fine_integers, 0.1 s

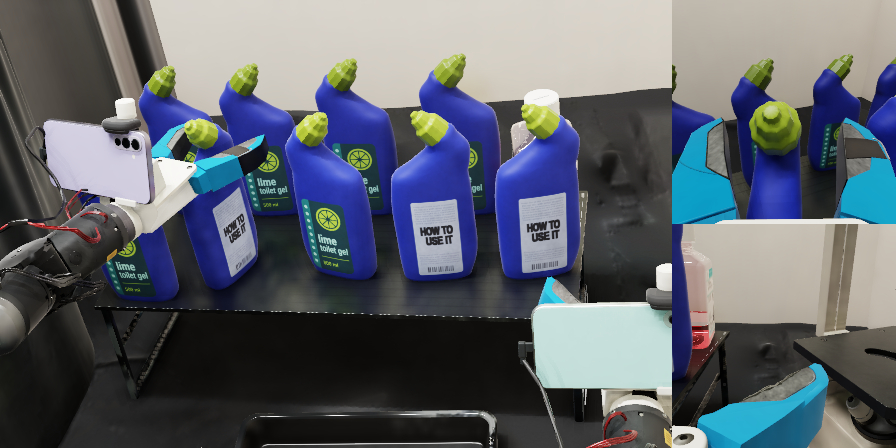R 508 -304 236, 99 -13 0, -13 -99 -3, 141. L 687 141 341, 91 -41 -6, -41 -91 0, 99. Camera -268 -199 883, 80 19 -57, 12 -98 -16
50836,-30399,23568,21699,-1741,21672,14112,68650,14108,34056,20498,-4383,19397,9923

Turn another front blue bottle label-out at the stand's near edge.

50836,-30400,23573,21691,-1741,21681,14120,68730,14320,34407,20438,-4332,19532,9937
